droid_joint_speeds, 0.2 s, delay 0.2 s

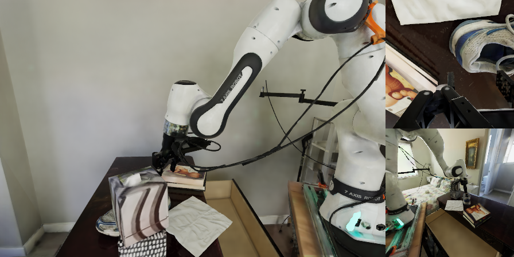R joints 19 21 -8 -125 -9 158 46, 611 104 157, 24 -6 -97, 42 91 5, 57. Camera 294 672 513, 34 -90 -27, -93 -36 4

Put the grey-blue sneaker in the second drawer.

[0.04, 0.03, -0.01, 0.04, -0.01, -0.02, 0.06, 0.35]
